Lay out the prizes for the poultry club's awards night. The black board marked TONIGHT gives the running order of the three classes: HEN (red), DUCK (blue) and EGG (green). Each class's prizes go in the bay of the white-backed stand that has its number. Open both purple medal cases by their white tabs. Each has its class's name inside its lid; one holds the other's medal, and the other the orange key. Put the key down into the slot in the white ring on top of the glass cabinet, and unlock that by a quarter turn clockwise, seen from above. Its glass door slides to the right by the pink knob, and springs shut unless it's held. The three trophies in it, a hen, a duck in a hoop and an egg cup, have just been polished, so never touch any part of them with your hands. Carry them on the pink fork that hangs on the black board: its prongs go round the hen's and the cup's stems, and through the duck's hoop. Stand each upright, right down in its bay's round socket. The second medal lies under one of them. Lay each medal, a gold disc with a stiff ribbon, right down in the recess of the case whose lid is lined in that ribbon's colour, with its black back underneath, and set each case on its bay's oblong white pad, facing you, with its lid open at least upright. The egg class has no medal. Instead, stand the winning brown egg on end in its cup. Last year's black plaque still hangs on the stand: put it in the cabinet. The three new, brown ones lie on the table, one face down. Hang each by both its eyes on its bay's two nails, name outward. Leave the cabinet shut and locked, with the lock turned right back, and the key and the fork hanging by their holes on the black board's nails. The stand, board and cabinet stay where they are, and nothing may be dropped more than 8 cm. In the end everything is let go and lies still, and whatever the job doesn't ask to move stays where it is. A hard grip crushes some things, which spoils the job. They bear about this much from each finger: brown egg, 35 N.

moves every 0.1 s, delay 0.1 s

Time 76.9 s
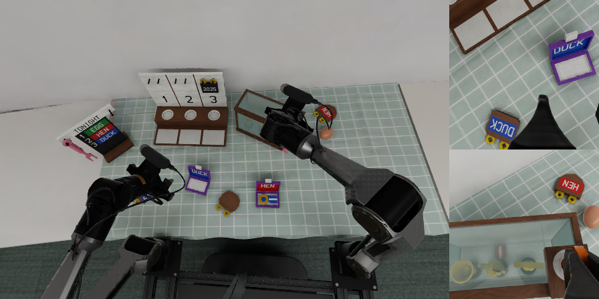C566 R538668347536577553582500443008 L440668301514590541581513443043

L502485508508500498500
L502485508508500498500
R499500501500500499527 L501485508508500499500
R499500501500500500527 L501485508507500499500
R500500501500500500519 L501485508507500499500
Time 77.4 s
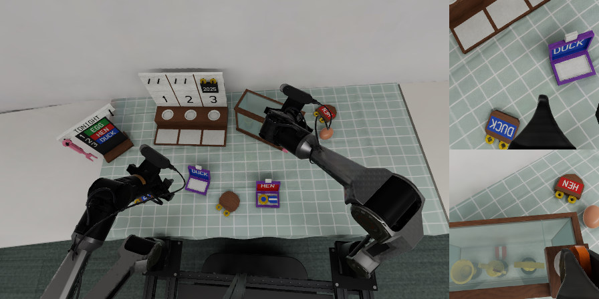C566 R538668347536577553582500443023 L440668301514590541581513443043

L502485508507500498500
L501485508508500498500
L501485508508500499500
L502485508508501499500
L502485508507500499500
L502485508507500499500
L501485508508500499500
L501485508508500498500
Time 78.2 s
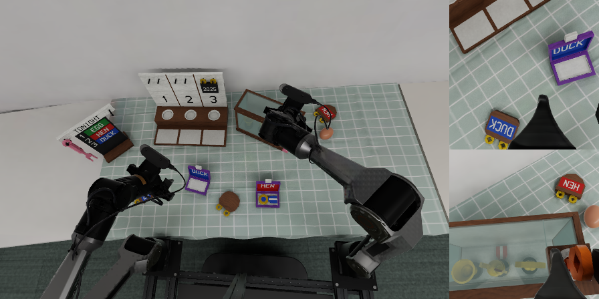C566 R537668347536577553582500443033 L440668301514590541582513444043

L501485508508500498500
L501486508507501499500
L502486508507501499500
L502486508507501498500
L502485508507500498500
L502485508508500498500
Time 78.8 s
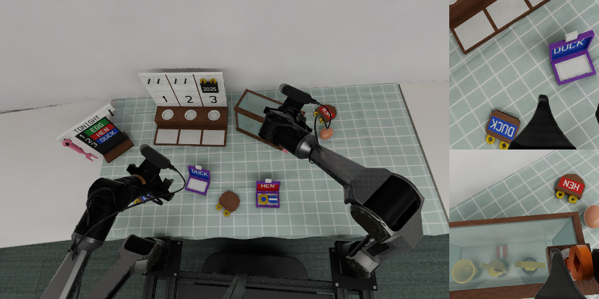C566 R537668347536577553582500443033 L440668301514590541581514443043

L502485507508500498500
L502485508507500498500
L501486508507500498500
R495486492503496503500 L482488526512487499500
R490471484505493506500 L463491543516474499500
R489476477500485503500 L446492551520466499500
R490488474494479499500 L437494551521464500500
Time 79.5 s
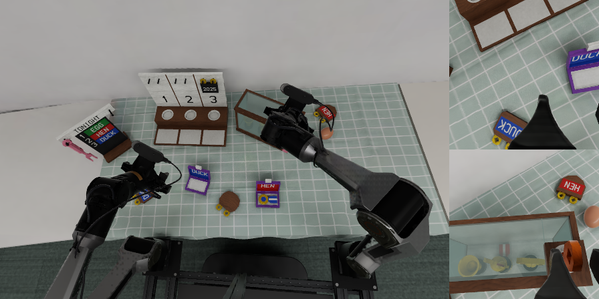C566 R536663344532576556584504446033 L433668308507587549590516458043

R492513468484468492500 L433493543521466500500
R492530463477461488500 L431492537522467500500
R492536461476457487500 L431491529522469501500
R492535462477457489500 L431490523522471501500
R493531463480458492500 L432489516521474502500
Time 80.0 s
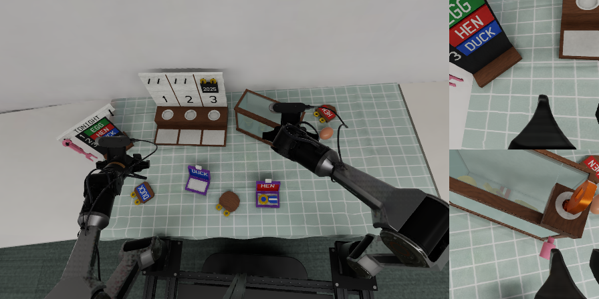C566 R533670331518587546598485491033 L405673321479576561598519510043

R494528464482458494500 L434488511522476502500
R493525464484458496500 L437488504522478502495
R493524464486459497500 L440488500522479502495
R492522464488459500500 L443488495522480501500
R492520465489460502500 L445488492523481500500
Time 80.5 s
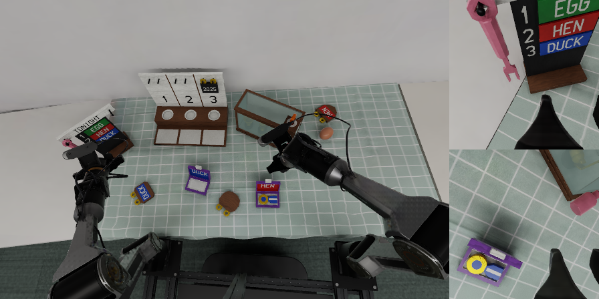C566 R531682315504596527584482551033 L379676322457564564587511547038

R492518466492460504500 L454491500519487501500
R492516466493460505500 L464493511515493502500
R492515467495461506500 L479491514510498504500
R492513469497462507500 L487484512508500505500
R492513470499462509500 L492479510507500506500
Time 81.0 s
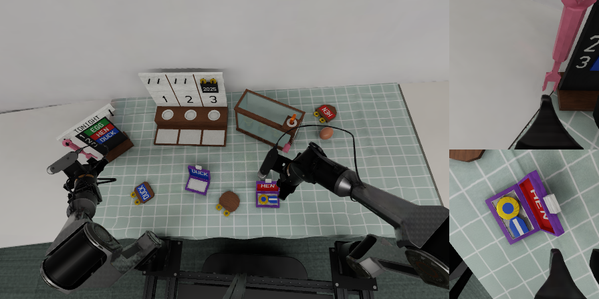C566 R529689301489599511544495590033 L365680320449557564578500563038

R492514470501462510500 L494478509507501505500
R491518479502472509500 L494479509506501505500
R490522488502483507500 L495479509506501505500
R492515496502493505500 L495479509506501505500
R495509499501498503500 L495479509506501505500
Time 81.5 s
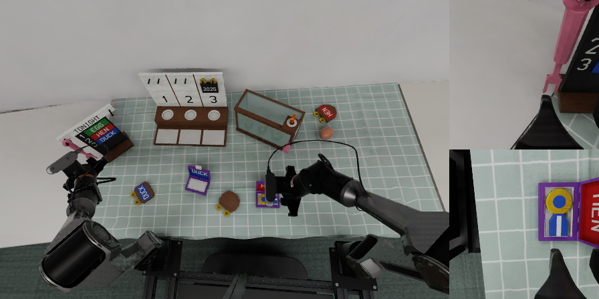C566 R526696291476597503504498600033 L364680320448557564578500563038

R498504500 L494479508506501505500
R499503499 L495479509506501505500
R500503498 L495479509506501505500
R500503498 L495479509506501505500
R500503499 L495479509506501506500
R499502499 L495479509506501506500
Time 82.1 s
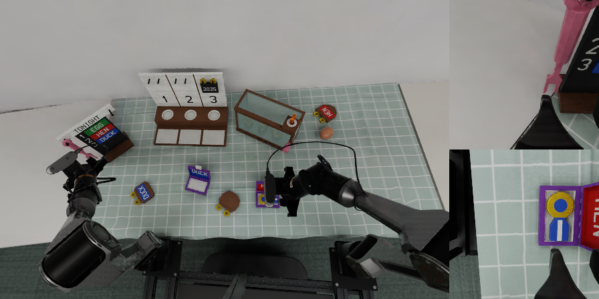C566 R525697291475597504503497600033 L364680320448557564578499563038

R499502499 L495479508506501506500
R500502499 L495480508506501505500
R499502499 L495480508505501505500
R499502499 L496480508505501505500
R499502499 L496480508505502505500
R499502499 L496480508505501505500
R500502499 L496481508505501505500
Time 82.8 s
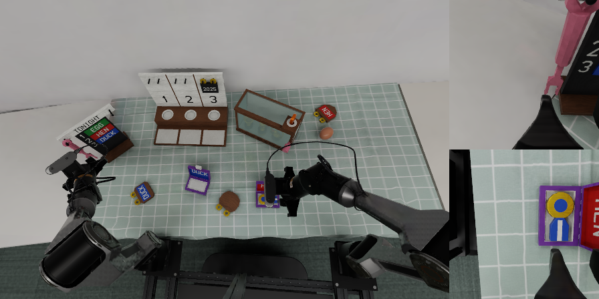C566 R525697291474597504503497600033 L364680320448556564577500563038

R500502499 L495480508505501505500
R500502499 L495481508505501505500
L496481508505501504500
L496480508505502505500
R500500500 L500500500500500500500
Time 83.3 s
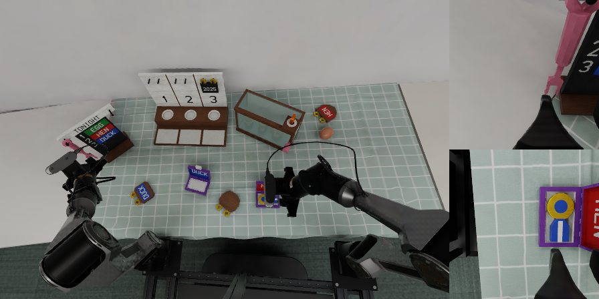C566 R525697291474597504503497600033 L364680320448556564577500564038

hold
L499497501
L498491503503500502500
L497487505503501503500
L497487505504501503500
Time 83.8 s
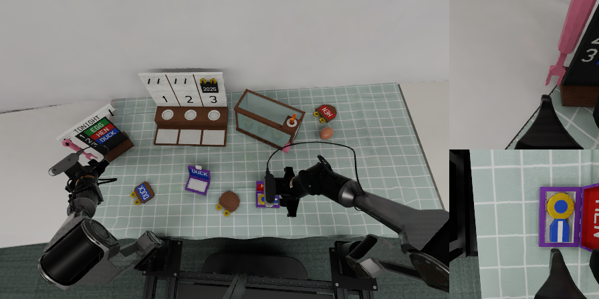C566 R525697291474596504503497600033 L365683319449559562577499564038

L497486505504501504500
L497486506504501504500
L497485506504501504500
L497485506504501504500
L497485506504501504500
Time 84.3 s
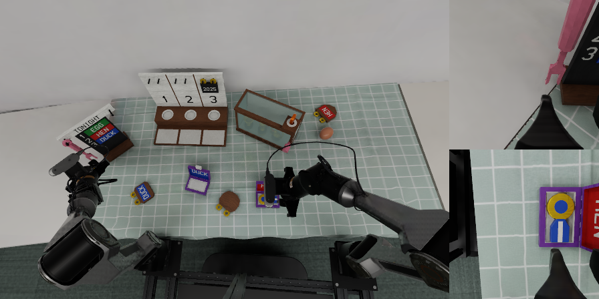C566 R525697291474596504503497600033 L365683319449560562577499564038

L497485506504501504500
L497485506504501504500
L496485506504501504500
L496485506504500504500
L497486505504500503500
L497486505504501503500
L497486506504501503500
L497486506504501504500
L497486506504501504500
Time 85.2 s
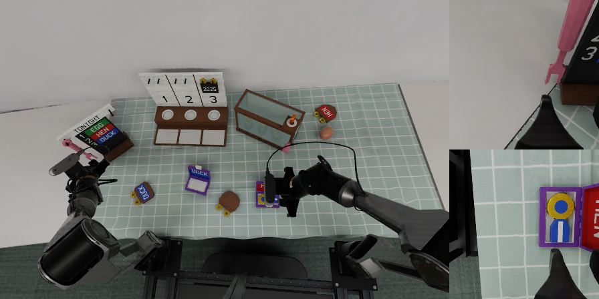C566 R525697291474596504503497600033 L365683319449560562577499564038

L497486505504500504500
L497486505504500503500
L497486505504501503500
L497486506504501503500
L497486506504501504500
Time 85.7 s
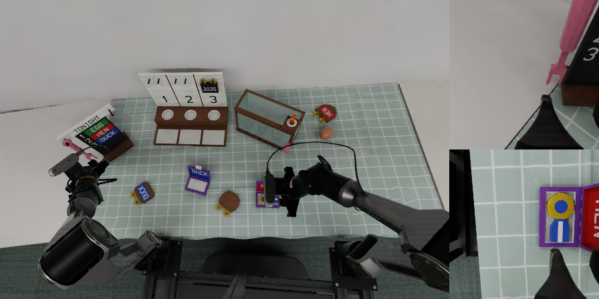C566 R525697291474596504503497600033 L365683319449560562577499564038

L497486506504501504500
L497486506504501504500
L497486505504501503500
L497486505504501503500
L497486506504501503500
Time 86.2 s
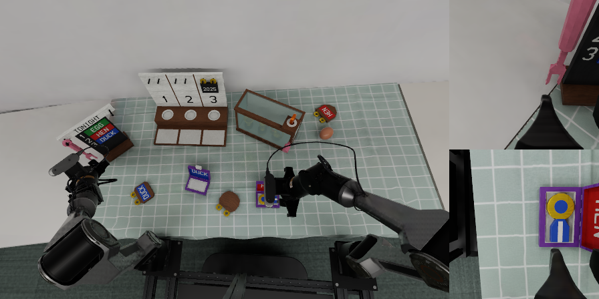C566 R525697291474596504503497600033 L365683319449560562577499564038

L497486506504500504500
L496486506504500504500
L496486505504500504500
L497486506504501503500
L498490505503501502500
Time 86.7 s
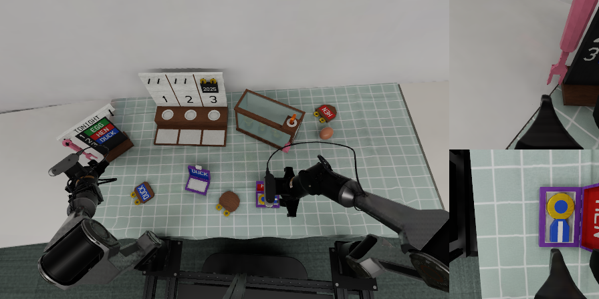C566 R525697291474596504503497600033 L364683319449560562577500564038

L500497502501501500500
L501500501500501500500
hold
L500497502
L499494502
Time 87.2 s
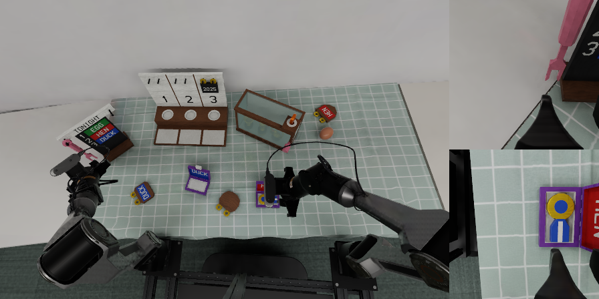C566 R525697291474596504503497600033 L365685319450561561577499563038

L499493503
L498493503
L498493503
L498493503
L499493503
L499492503
L498493503
L498492503
L498492503
L498492503
L498492503
R498508500 L498492503
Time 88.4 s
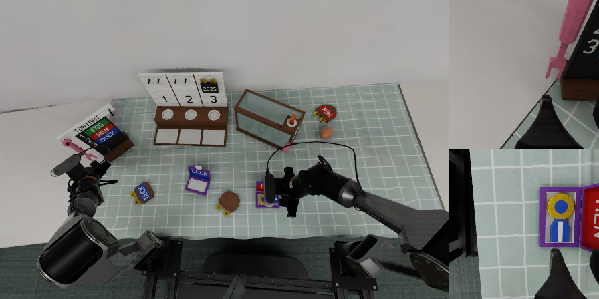C566 R525697291474596504503497600033 L365685318450562561577499563038

R496515500 L498492503
R495518501 L498493503
R496513501 L498493503
R496510501500499501500 L498493503
R496510500 L498493503
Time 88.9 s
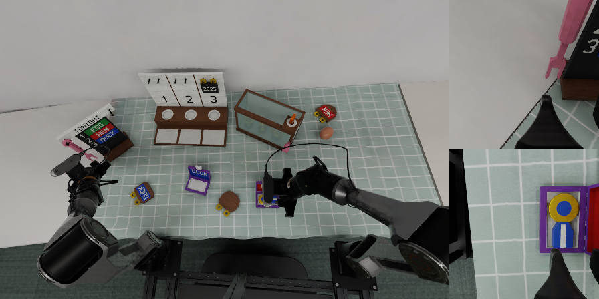C566 R524702292474597503504498600033 L365685318451562561577499563038

R496511499 L498493503
R496510500 L498493503
R497510500 L498493503
R497510500 L498493503
R497508499 L498493503
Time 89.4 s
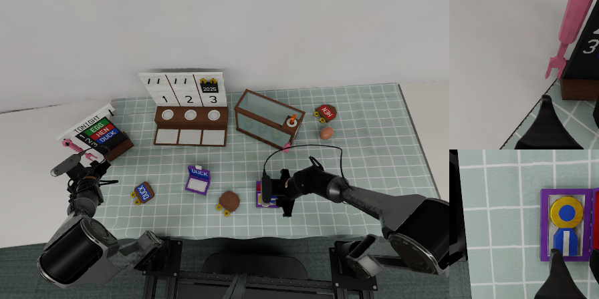C566 R523706292474596502504499600033 L365685318451562561577499563038

R498505499 L498493503
R498503499 L498493503
R499502499 L498493503
R499502498 L498494503
R499501498 L499494503
R499501498 L499494503
R500501499 L499494503
R500501499 L498494502
L498494502
L498494502
L499494503
L499494503
L499494503
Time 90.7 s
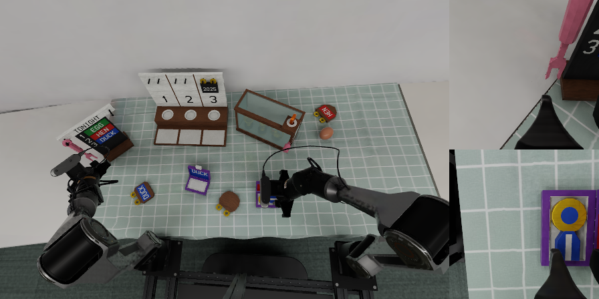C566 R523707292474596502504499600033 L365685318450562561577499563038

L498494502
L498494502
L499494502
L499495503
L499495502
L499496502
L499496502
R499502500 L499496502
R498505500 L499496502
R498507500501500500500 L499496502
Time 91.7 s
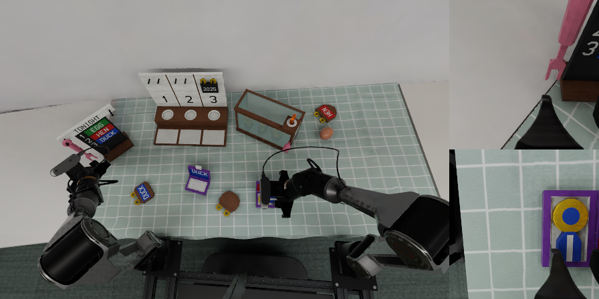C566 R522707292473596503503498600033 L365685318450561561577499563038

R498508499 L499496503
R498508499501500499500 L499496503
R498508499 L499496502
R499506500 L499496502
R500504500 L499496502
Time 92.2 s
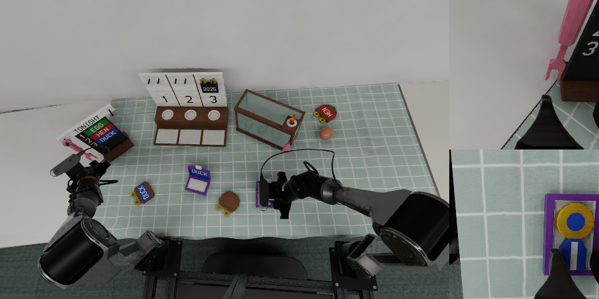C566 R521710292474596504502496600033 L365685318450561561577499563038

R500503500 L499496502
R501502500 L499496502
R501502500 L499496502
L499496502
L498496502
L498496502
L499496502
L499497502
L499497502
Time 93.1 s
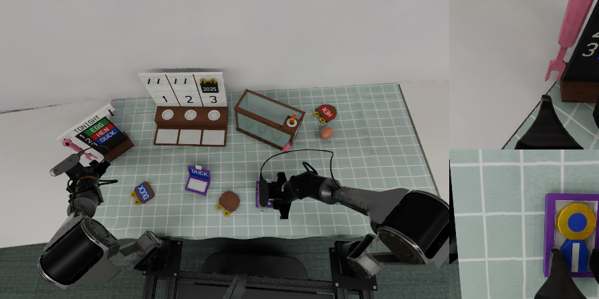C566 R521711292474596504502496600033 L365684319450561562577499563038

L499497501
L499497501
L499497501
L500497502
L500497502
L500497502
L499497501
L499497501
R500500500501500500467 L499497501
R500500500501500500467 L499497501
R500500500501500500478 L499497501
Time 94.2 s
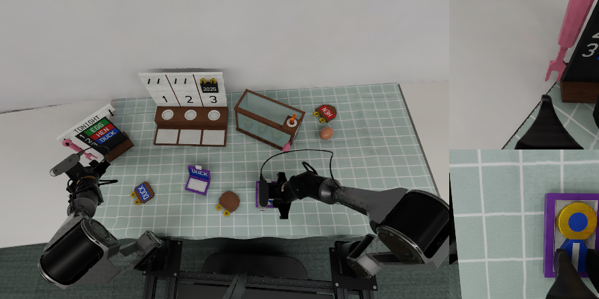C566 R521711292474596504503497600023 L365684319450561562577499563038

R500500500501500500478 L500497502
R500500500500500500478 L500498502
L499498501
L499497501
L499498501
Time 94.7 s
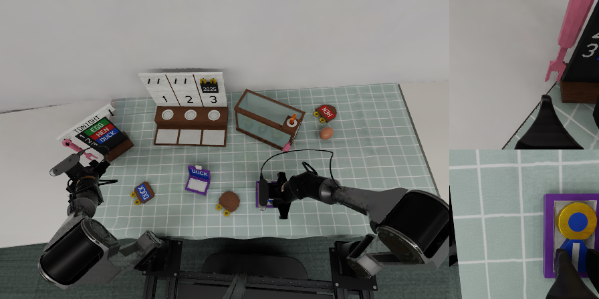C566 R521711292474596504504497600023 L365684319450561562577499563038

L500498502
L500498502
L500498501
L499498501
L499498501
L500498501
L500498501
L500498501
L500498501
L500498502
R500490499 L500498501
R501480499 L499498501
R487471496498504498490 L499498501
R473467494496509497490 L500498501
R458472495496514496490 L500498502
R450479496496516495490 L500498502
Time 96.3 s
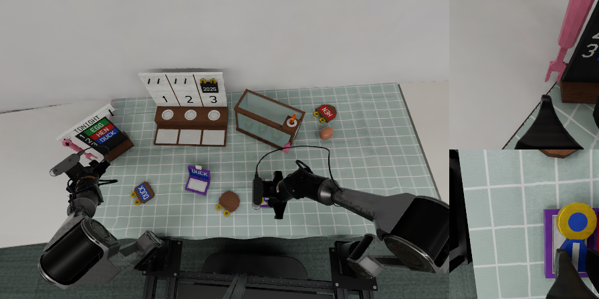C566 R516703291476597503508499600023 L365684319450561562577499564038

R438485505497515497490 L500498501
R429486514499512499490 L499498501
R425487521501508501490 L499498501
R426488524502506502490 L500498501
R432492522502504503490 L500498502
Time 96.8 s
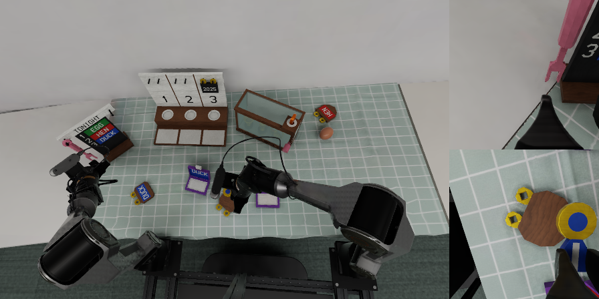C566 R488698296479598505524500597023 L365684319450561562577499564038

R436494520502504503490 L500498502
R442498516502503503490 L500498501
R445500513502503503490 L499498501
R463509508501502502490 L499498501
R478517504 L500498501
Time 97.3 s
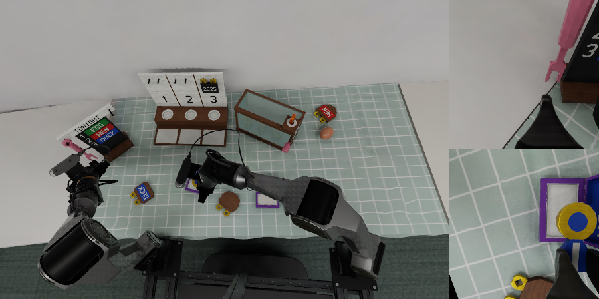C566 R463700304475596508528499596023 L365684319450561562577499564038

R491513502 L500498502
R494504502 L500498502
R494496503502501503490 L500498501
R493493503502501503490 L499498501
R494493503502501503490 L499498501
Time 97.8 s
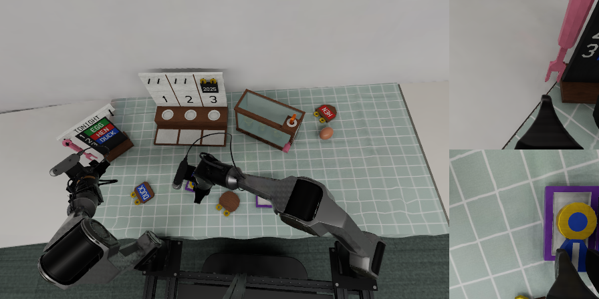C566 R460706304477597507529499596023 L365684319450561562577499564038

R495494502 L500498501
R495494502 L500498501
R496494502 L500498501
R496494501 L500498501
R496494501 L500498501
R496494501 L500498501
R496494502 L500498502
R497494502 L500498502
R497494502 L500498501
R497494502 L499498501
R497494502 L499498501
R497494502 L499498501
R497495501 L500498501
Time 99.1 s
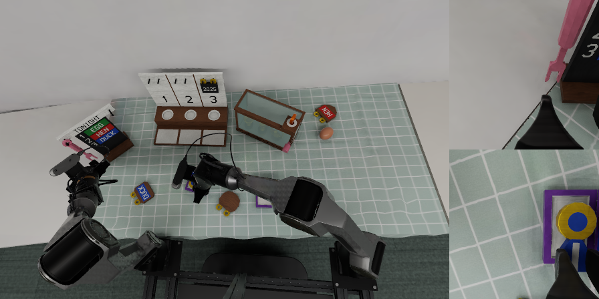C566 R460706304476597508529499596023 L365684319450561562577499564038

R497495501 L500498501
R498495500 L500498502
R498496500 L500498501
R498496500 L500498501
R498495500 L499498501
R498496500 L500498501
R498496500 L500498501
R498496500 L500498502
R498496500 L500498502
R498496501 L500498501
R499496501 L499498501
R498499501 L499498501
R498502502501499501490 L500498501
R498502502 L500498501
R498505502501498501490 L500498502
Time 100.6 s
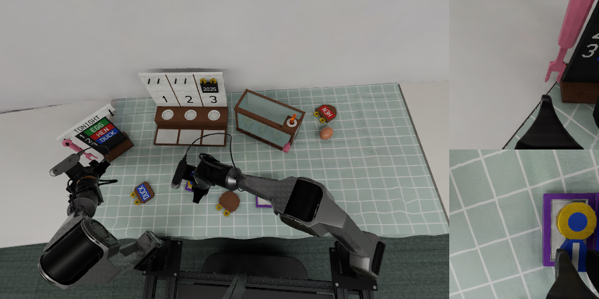C566 R459706305475596509529498596023 L365684319450561562577499564038

R500508502 L500498501
R501509501 L500498501
R502509501 L499498501
R502508501 L499498501
R502507500 L500498501
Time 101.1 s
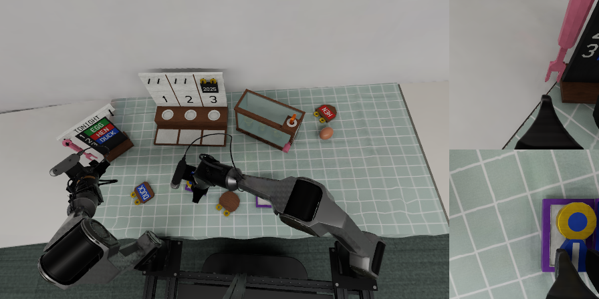C566 R458706305473596510528498596023 L365684319450561562577499564038

R502506500 L500498502
R502506501 L500498502
R502505501 L500498501
R502505501 L499498501
R502505500 L499498501
R502505500 L500498501
R502505501 L500498502
R502505501 L500498501
R502505501 L499498501
R502505500 L499498501
R502505500 L500498502
R502504500 L500498502
R502504500 L500498501
R502504500 L499498501
R502504500 L499498501
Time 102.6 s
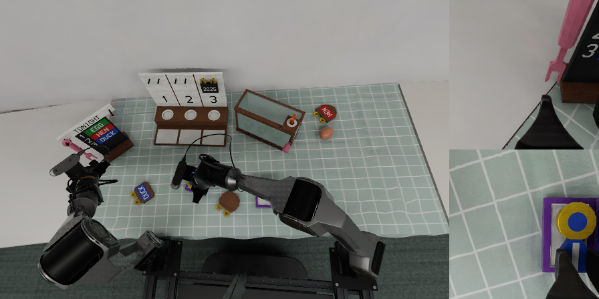C566 R458707305473596510528498596023 L365684319450561562577499564038

R501503500 L500498502
L500498502
L500498501
L499498501
L499498501
R500502500 L500498501
R501503501 L500498502
R501504501 L500498502
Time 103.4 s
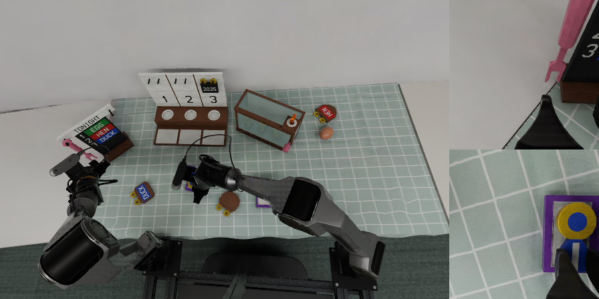C566 R458708305474596510527498596023 L365684319450561562577499564038

R502505501 L500498501
R502504501 L499498501
R502502502 L499498501
R501501502 L499498501
L500498501
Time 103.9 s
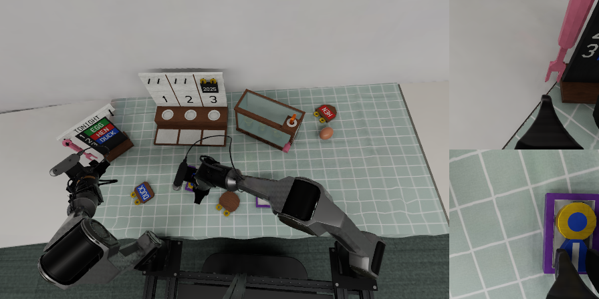C566 R459709305474596510527497596023 L365684319450561562577499564038

L500498502
L500498502
L500498501
L499498501
L499498501
L500498501
L500498502
L500498502
L500498501
R500501500 L499498501
R500503500500500501490 L499498501
R499505499 L500498501
R499506499500500502490 L500498501
R500504499 L500498501
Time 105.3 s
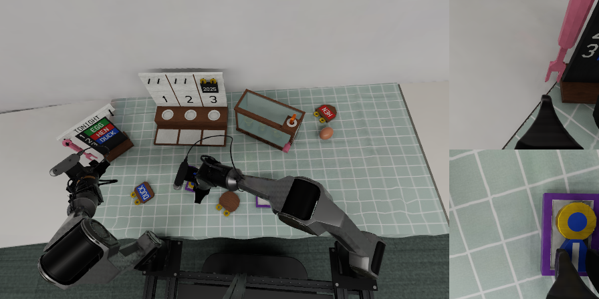C566 R459710305473596510527497596023 L365684319450561562577499564038

R500502499 L500498501
L500498502
R501501499 L500498502
R502501499 L500498501
R502501499 L499498501
R501501499 L499498501
R502501499 L500498501
R502501499 L500498501
R501501499 L500498501
R501501499 L500498501
R502501499 L500498501
R502502499 L500498501
R501501499 L500498501
R502501499 L500498501
R502501499 L500498501
R502501499 L500498502
R501501499 L500498502
R501501499 L500498501
R502501499 L499498501
R501501499 L499498501
R501501499 L500498501
R502501499 L500498501
R502501499499500499514 L500498501
R501501499499500499514 L500498501
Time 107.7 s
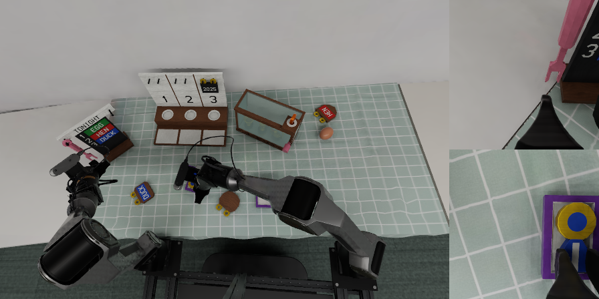C566 R458711305472595510527498596024 L365684319450561562577499564038

R501501499499500499511 L500498501
R501501499 L500498501
R501501498 L500498501
R501501499 L500498501
L500498501
L500498502
L500498501
L499498501
L499498501
L500498502
L500498502
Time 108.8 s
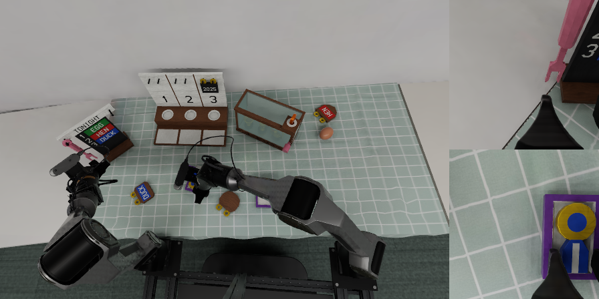C566 R458711305472595510527498596036 L365684319450561562577499563038

L500498501
L499498501
L499498501
L500498501
L500498502
L500498502
R501494499 L500482502504501504500
R501488499 L500467503507502507500
R501486499 L500466503508502507500
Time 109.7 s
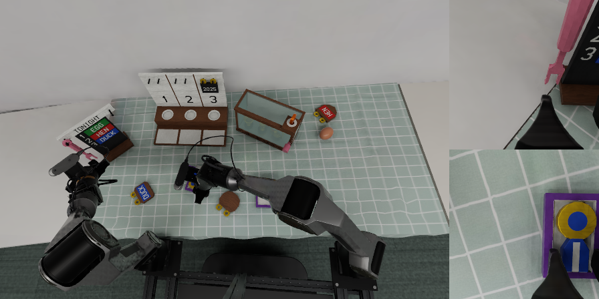C566 R459711305473596509527498596036 L365682319449558563577499563038

R504474499 L496480507505502505500
R505464499 L492492510503501503500
R505461499 L491498511
R505465499 L494501508
R504471500 L497501504
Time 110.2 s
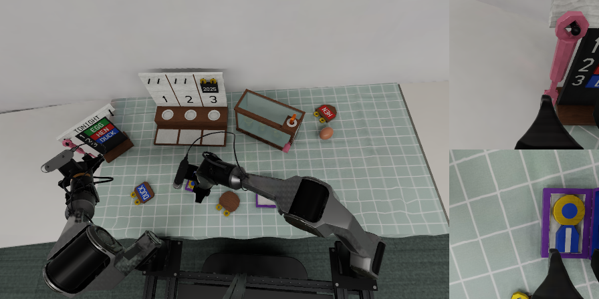C566 R461703304474596509527499596036 L363675321447551567578500562038

R504475500 L498501502
R503478501 L499501502
R502480501 L499501502
R501482501 L499502502
R501482501 L499502502
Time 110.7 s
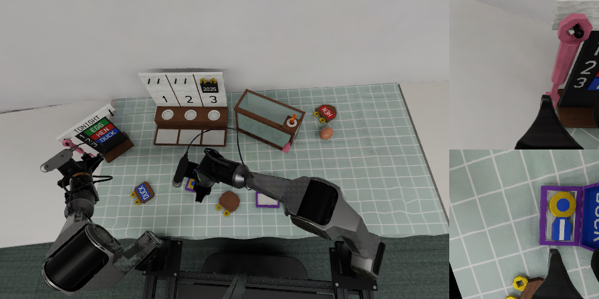C566 R463696303474596508527499596036 L363675322446551567578500562038

R501482501 L499502502
R501482501 L499501502
R501485502 L499501502
R500488502 L499501502
R499490502 L500501502
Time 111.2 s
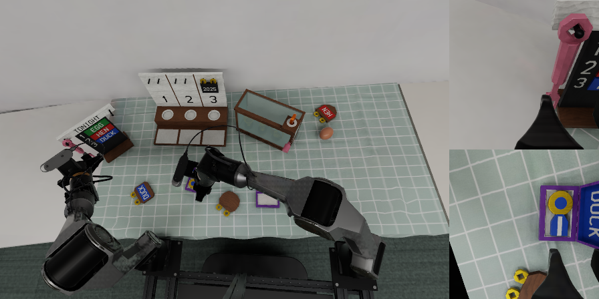C566 R463693303474596508527499596036 L363675322446551567578500562038

R499491502 L500502502
R499491502 L500502501
R499491502 L500502502
R499491502 L500502502
R499491502 L500502502
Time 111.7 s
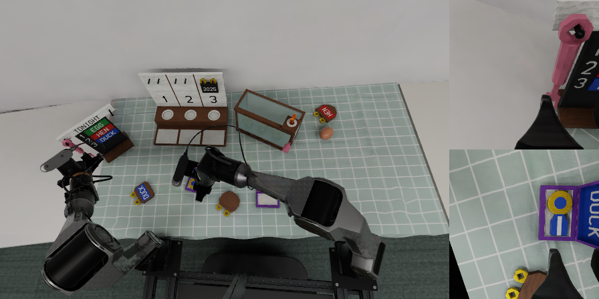C566 R463693303474596508527499596036 L362675322446551567578500562038

R499493502 L500502502
R499495502 L500502502
R500498501 L500502502
L500502502
L500502502
